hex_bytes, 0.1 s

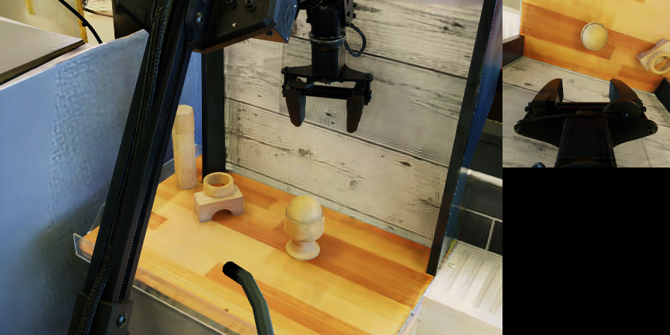R 85 341 632, 6 100 1, -95 5 31, 56. Camera 507, 0 55 84, 100 0 0

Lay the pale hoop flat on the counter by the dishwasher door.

80189B8497E68077E6000
